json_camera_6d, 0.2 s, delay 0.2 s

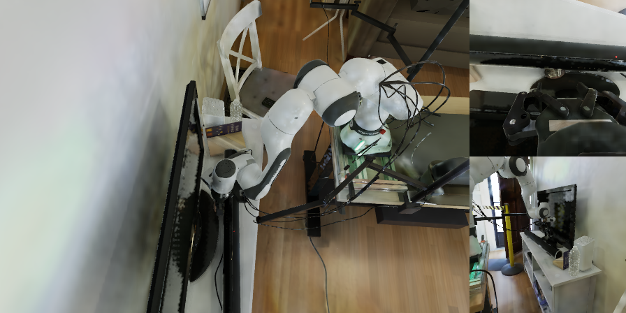R -76 202 1258, -14 47 87, 8 88 -47, 88. Camera 1309, 0 -45 -89
{"arm": {"position": [-0.076, 0.202, 1.258], "rotation": [0.987, -0.003, 0.158, 0.078, 0.881, -0.467], "gripper": 0.088}}

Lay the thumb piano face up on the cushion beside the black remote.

{"arm": {"position": [-0.074, 0.207, 1.280], "rotation": [0.999, -0.014, 0.043, 0.034, 0.850, -0.525], "gripper": 0.088}}
